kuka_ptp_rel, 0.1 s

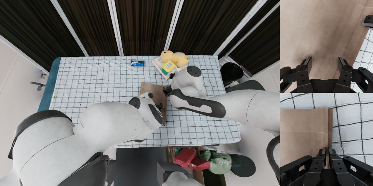R joints -51 37 49 -127 -35 148 -14, 546 -215 47, 3 16 -99, -13 -98 -16, 5. L joints -22 31 -24 -127 -77 179 -27, 437 -138 34, 16 -44 -88, 29 -84 47, 50. Camera 230 -25 842, 38 1 -93, 3 -100 0

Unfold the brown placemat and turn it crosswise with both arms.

R: PTP_REL {A1 -0.19, A2 0.24, A3 0.16, A4 0.26, A5 -0.08, A6 -0.38, A7 -0.84}
R: GRIP(0.0)
L: PTP_REL {A1 -0.13, A2 -0.05, A3 0.17, A4 -0.02, A5 0.04, A6 -0.15, A7 -0.09}
